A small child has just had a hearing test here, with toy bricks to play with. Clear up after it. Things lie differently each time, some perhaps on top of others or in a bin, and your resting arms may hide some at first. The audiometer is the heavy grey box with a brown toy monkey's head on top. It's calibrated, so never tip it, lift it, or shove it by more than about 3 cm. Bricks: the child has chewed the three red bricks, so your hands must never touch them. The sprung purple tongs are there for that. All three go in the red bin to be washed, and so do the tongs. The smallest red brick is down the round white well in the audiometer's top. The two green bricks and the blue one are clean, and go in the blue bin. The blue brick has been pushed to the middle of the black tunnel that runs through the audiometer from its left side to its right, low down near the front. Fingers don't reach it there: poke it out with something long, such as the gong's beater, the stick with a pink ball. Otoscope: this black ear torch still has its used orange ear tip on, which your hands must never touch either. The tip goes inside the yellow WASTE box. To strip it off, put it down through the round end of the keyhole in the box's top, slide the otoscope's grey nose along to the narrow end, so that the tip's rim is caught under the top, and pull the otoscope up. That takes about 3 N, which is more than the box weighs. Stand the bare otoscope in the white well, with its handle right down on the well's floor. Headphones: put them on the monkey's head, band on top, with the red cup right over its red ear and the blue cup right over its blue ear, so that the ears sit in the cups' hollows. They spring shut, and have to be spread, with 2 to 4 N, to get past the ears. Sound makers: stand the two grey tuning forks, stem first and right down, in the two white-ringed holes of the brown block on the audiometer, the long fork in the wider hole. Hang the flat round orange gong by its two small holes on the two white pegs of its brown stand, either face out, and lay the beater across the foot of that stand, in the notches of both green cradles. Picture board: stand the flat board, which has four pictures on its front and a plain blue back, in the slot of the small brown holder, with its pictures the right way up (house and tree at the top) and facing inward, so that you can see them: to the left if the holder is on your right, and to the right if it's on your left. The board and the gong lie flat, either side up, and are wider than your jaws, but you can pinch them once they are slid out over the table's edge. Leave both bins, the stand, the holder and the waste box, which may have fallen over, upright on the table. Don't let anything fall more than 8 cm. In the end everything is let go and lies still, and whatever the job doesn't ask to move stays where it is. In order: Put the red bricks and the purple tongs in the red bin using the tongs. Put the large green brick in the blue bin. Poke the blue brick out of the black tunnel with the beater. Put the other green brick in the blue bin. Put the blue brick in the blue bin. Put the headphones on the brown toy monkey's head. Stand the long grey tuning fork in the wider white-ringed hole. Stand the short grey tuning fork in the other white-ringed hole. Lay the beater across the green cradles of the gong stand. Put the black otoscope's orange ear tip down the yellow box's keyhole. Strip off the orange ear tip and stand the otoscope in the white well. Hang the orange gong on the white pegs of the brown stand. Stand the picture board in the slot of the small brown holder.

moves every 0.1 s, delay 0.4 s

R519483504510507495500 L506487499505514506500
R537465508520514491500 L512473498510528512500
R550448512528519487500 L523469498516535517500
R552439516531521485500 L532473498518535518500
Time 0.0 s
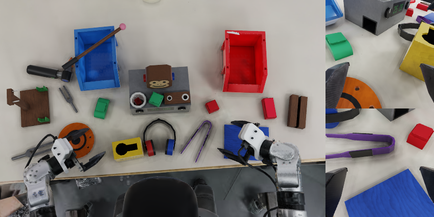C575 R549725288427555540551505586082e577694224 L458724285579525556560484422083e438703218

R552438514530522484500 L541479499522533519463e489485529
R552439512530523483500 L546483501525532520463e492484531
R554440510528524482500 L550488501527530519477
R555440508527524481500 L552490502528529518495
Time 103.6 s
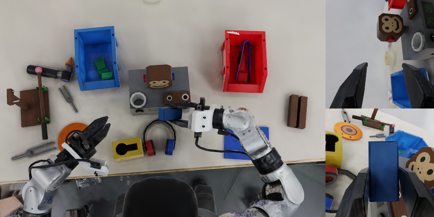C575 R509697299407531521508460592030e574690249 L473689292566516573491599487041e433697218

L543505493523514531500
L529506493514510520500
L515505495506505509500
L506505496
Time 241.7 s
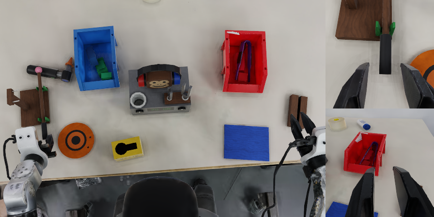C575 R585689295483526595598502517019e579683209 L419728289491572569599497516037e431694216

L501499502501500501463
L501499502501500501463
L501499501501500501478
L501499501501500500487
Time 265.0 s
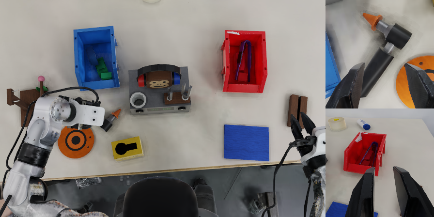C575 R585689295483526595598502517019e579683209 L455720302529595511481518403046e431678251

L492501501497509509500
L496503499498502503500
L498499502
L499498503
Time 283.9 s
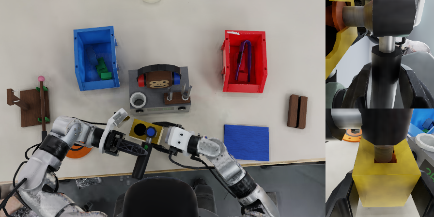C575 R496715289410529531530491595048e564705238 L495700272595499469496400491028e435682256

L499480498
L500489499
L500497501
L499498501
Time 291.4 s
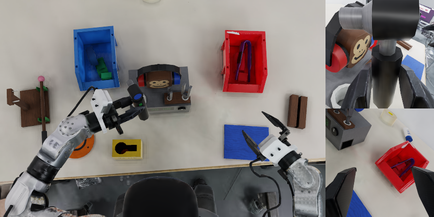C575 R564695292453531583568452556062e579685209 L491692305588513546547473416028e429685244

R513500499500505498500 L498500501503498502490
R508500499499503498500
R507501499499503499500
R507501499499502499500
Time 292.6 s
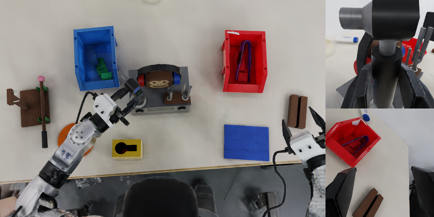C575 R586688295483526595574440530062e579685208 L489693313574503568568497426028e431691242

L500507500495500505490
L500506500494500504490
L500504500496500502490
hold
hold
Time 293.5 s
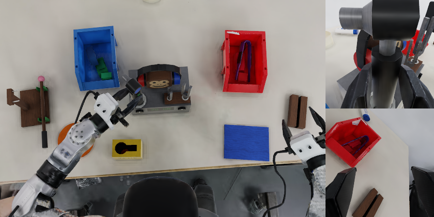C575 R586688295483526595574440530062e579685208 L489696312573511567568498427028e430689243

L500500501499500501490
L499502501498500501490
L499503501
L499504500
L499505501
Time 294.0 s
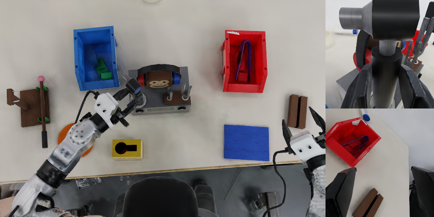C575 R586688295483526595574440530062e579685208 L489696312573512567568497427028e430689243

L498506501
L498508501
L498509500
L499508500
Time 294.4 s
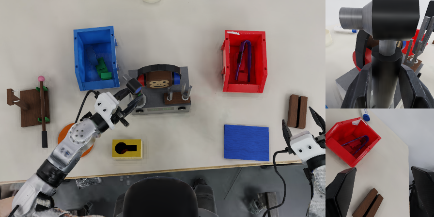C575 R586688295483526595574440530062e579685208 L489696312573513567568496427028e430689243

L499509500
L500510499
L500509499
L500508499
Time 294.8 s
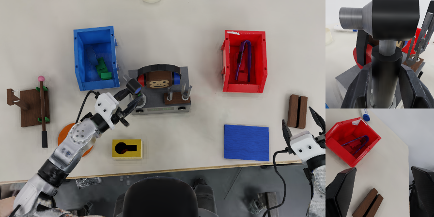C575 R586688295483526595574440530062e579685208 L489698313573513567568496427028e431689243

L500509499
L499509499
L500509499
L500510499
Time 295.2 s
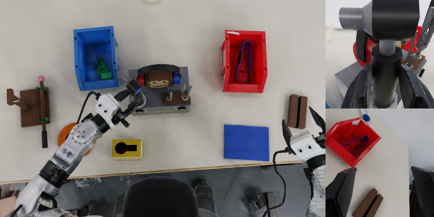C575 R586688295483526595574440530062e579685208 L489700313573513568568496427028e431691243

L500508499
L499509499
L500510499
L500509499
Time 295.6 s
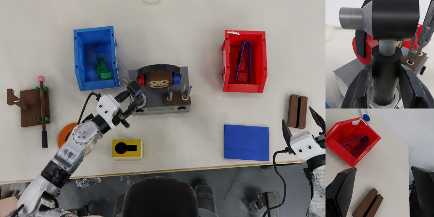C575 R586688295483526595574440530062e579685208 L489702313573513567568496427028e432692242

L499509499
L499510499
L500509499
L500509499
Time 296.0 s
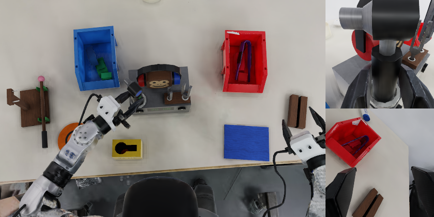C575 R586688295483526595574440530062e579685208 L489705313573513567568496427028e433693242

L500509499
L500508498
L499506498
L500504498
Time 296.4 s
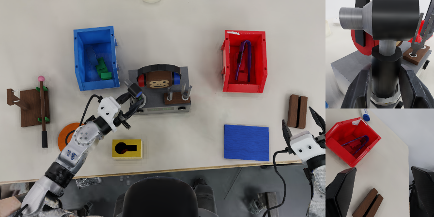C575 R586688295483526595574440530062e579685208 L489707313573513567568496427028e433694242

L500504499
L500504499
L500504499
L500503499
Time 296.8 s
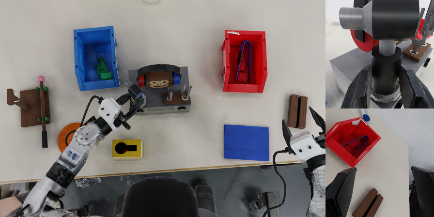C575 R586688295483526595574440530062e579685208 L489708313573513567568496427028e434695242

L500503499
L500503499
L500503499
L499503499
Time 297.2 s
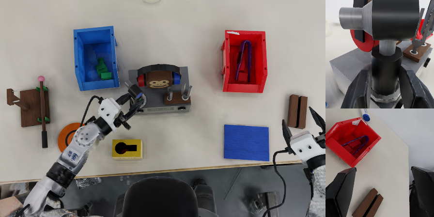C575 R586688295483526595574440530062e579685208 L489708313573512567568496427028e434695242

L500503499
L500502499
L500502499
L500502499
L500502499
L500502500
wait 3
L500501500499500500514
L500501500499500500514
L499498500501500500510
L499491503504500499500
L499491503503500499500
L499494502
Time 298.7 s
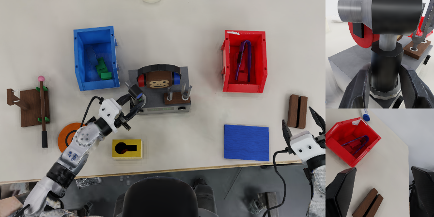C575 R586688295483526595574440530062e579685208 L489710312573515567568495427035e434695242

L500495502
L500497501
L501498500
L493492493
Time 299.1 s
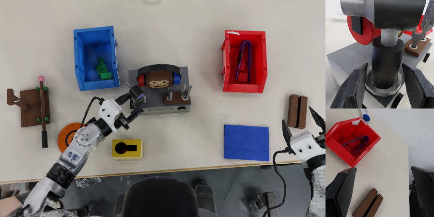C575 R586688295483526595574440530062e579685208 L489710312573515567568496427040e434695242

L485486485
L481481480
L482478479
L490484487
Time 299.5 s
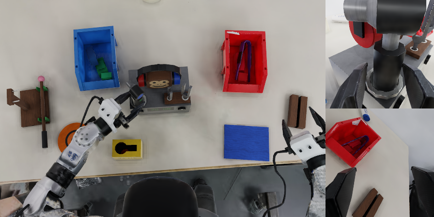C575 R586688295483526595574440530062e579685208 L488709312573514567568496427040e433694241

L497491494
L501496500
hold
hold
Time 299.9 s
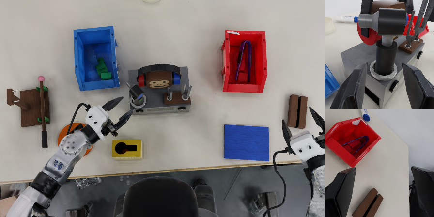C575 R586688295483526595574440530062e579685208 L481704306573515567568497427040e428688235

hold
L487511501489494505500
L473520501478488511500
L464527500470483514519
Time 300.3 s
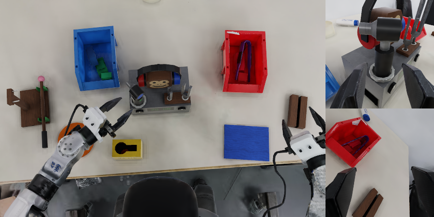C575 R586688295483526595574440530062e579685208 L481702305573514567568497427040e427686234

L463529499468481514519
L461529496468480514510
L458529494469480515500
L454531491469479516500
L450532489468478517500
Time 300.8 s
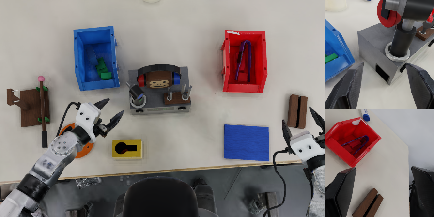C575 R586688295483526595574440530062e579685208 L472708306560539570578490439054e425678234

L446533485468478518500
L445533482467478519500
L461525484477485513500
L478515488487493507500
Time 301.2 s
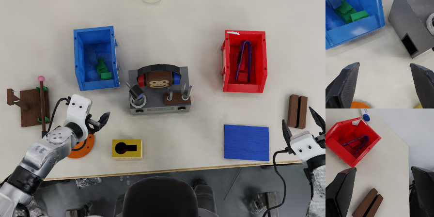C575 R586688295483526595574440530062e579685208 L459715305534570562592488463059e424672238

L489508492495497503500
L493503497
L494502499
L495501499e500504500
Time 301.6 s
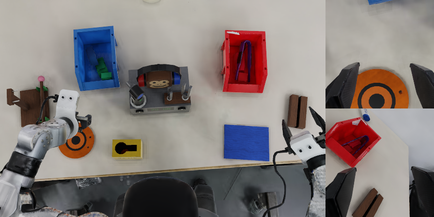C575 R586688295483526595574440530062e579685208 L445723302509590543599497485059e426673244

L496501499
L497499501
L498498502
hold
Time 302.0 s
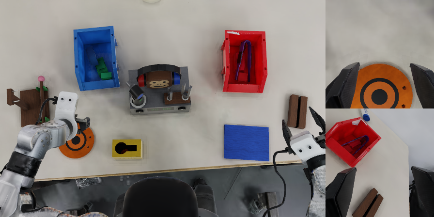C575 R586688295483526595574440530062e579685208 L444725300508591540599498486059e426673244

hold
hold
hold
hold
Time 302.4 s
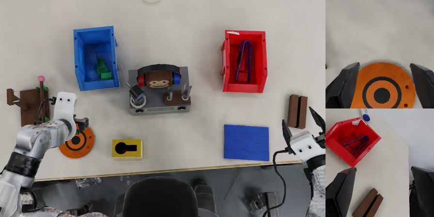C575 R586688295483526595574440530062e579685208 L443725300507592540599499487059e426674244

hold
Le503515501
Le506525502
L498498501
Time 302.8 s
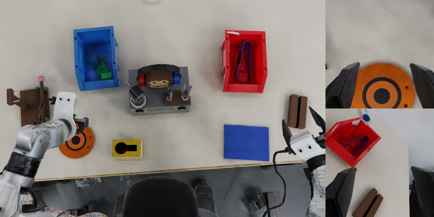C575 R586688295483526595574440530062e579685208 L443724300507591540599499487059e426674244

L495494503
hold
L502505498
L502504497
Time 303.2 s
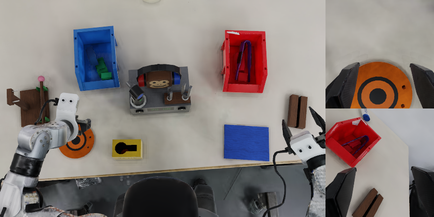C575 R586688295483526595574440530062e579685208 L444725300508592539599497486059e427679245

L500502498
hold
hold
hold
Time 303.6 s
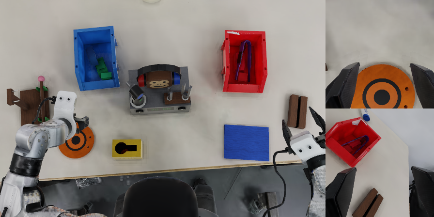C575 R586688295483526595574440530062e579685208 L443724301506591540599499487059e428679245

hold
L500509499
L500517499
L501520500
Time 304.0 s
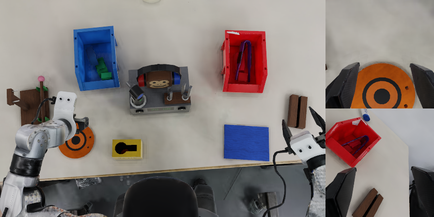C575 R586688295483526595574440530062e579685208 L443724300507591540599499487059e428680245

L501518501
L501515501
L501512501
L501507500
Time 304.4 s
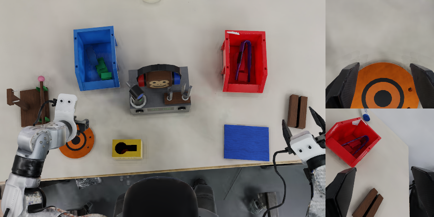C575 R586688295483526595574440530062e579685208 L443728300506592539599498488059e428682244

L500504500
L500502495
L499502489
L499502480
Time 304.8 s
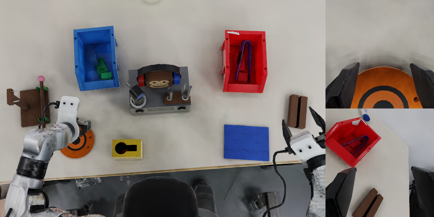C575 R586688295483526595574440530062e579685208 L443733300506591540599499487059e428684243

L499501475
L499501473
L499501473
L500501474
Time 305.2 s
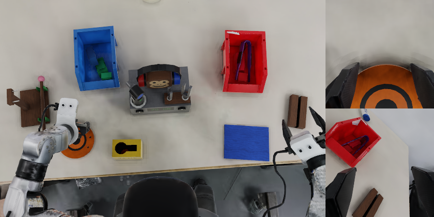C575 R586688295483526595574440530062e579685208 L442733299506591542599499488059e428684241

L499501474
L499501474
L499501474
L499501477
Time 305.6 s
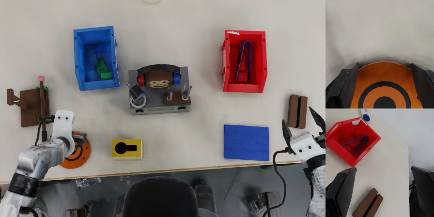C575 R586688295483526595574440530062e579685208 L440733290505591542599500489059e425681233

L499500480
L499501481
L499501483
L500501488
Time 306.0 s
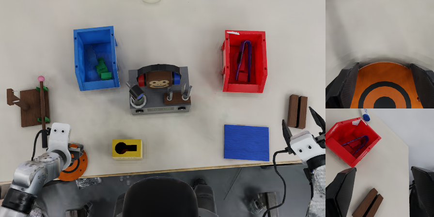C575 R586688295483526595574440530062e579685208 L438733282506591542599499489060e424677225

L501501493
L501502496
L501502496
L502494500
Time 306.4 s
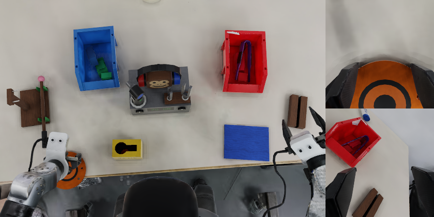C575 R586688295483526595574440530062e579685208 L437733276506591542599499488060e424676219

L503485504
L504474504
L503467502
L502477500
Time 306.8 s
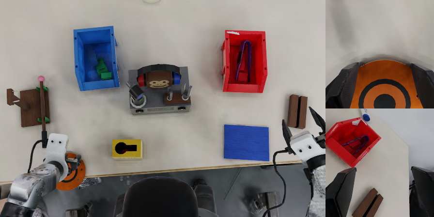C575 R586688295483526595574440530062e579685208 L437733275506591541599499488060e424675219

L503488500
L502497500
hold
hold
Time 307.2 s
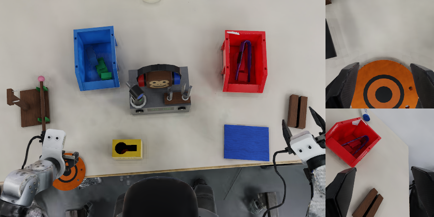C575 R586688295483526595574440530062e579685208 L437725277506591540599499487060e423672220

hold
L500503500511501509500
L500506501522503519500
L500503501531503527500
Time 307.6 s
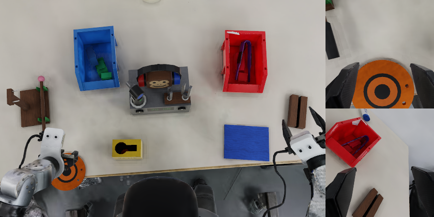C575 R586688295483526595574440530062e579685208 L438723277506591541599499487060e423672219

L502497500534503529500
L504494497527503524489
L506491497519505518489
L508492496513505513483
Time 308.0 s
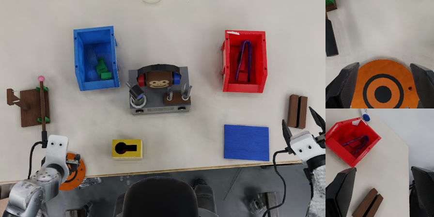C575 R586688295483526595574440530062e579685208 L438725276496585553599512488060e425677213

L508495492511503511488
L508495493510503509485e504493491
L509496493509503508490e502492493
L510496485509504511493
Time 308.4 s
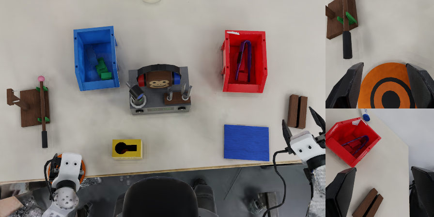C575 R586688295483526595574440530062e579685208 L437725274477563575591540494047e432683201

L510496477510504515500
L513495471510505520500
L516494469510507521500
L516498467507508523500
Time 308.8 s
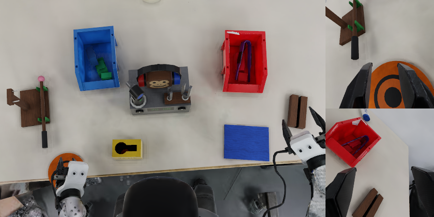C575 R586688295483526595574440530062e579685208 L438723272472550582585553497029e434681197

L515502465505509523500
L513508468504509523500
L511512469503509523500
L509517473502508524500
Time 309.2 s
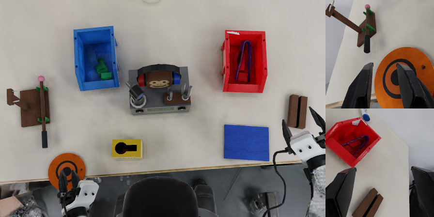C575 R586688295483526595574440530062e579685208 L439721263465532588569573501027e437678192

L507519476501508524500
L503528477499509530500e510523502
L500535476498510535500
L503527481496507524500
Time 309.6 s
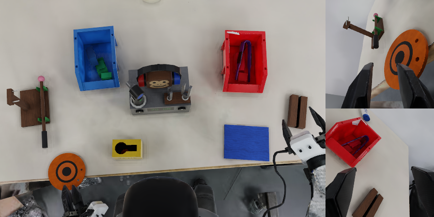C575 R586688295483526595574440530062e579685208 L441723253465515592543590502027e440679190

L506516485495505510500
L508506490496503501500
L508505492497502498500
L509504493497502498500
